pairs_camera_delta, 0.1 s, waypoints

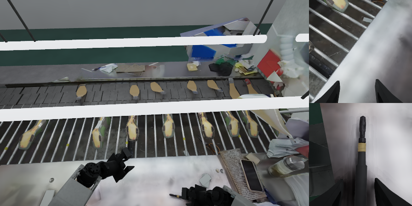R 167 476 755, -49 48 72, 18 -76 63, 41. L -119 287 725, 57 13 81, 58 63 -51, 47. Base. Camera 900, 0 -63 -78

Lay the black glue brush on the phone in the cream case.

R: position x=-3 y=+1 z=+0 rotation rx=+0.4 ry=+0.2 rz=+0.1 grip=-38 | L: position x=+0 y=+0 z=+0 rotation rx=-0.1 ry=-0.7 rz=-0.4 grip=-1 | base forward=+0 left=+0 turn_left=+0.0
